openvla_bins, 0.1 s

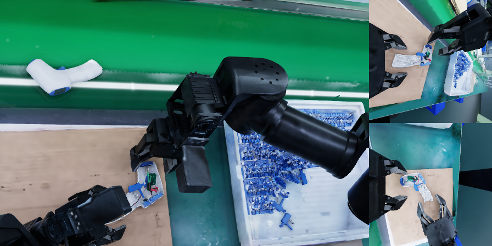R -67 84 821, -44 56 70, -88 -12 -46, 64. L -143 173 805, 38 0 92, 41 89 -17, 67. Camera 856, 32 -32 -89

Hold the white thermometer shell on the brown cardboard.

130 131 126 114 117 148 154 129 128 131 128 128 128 159
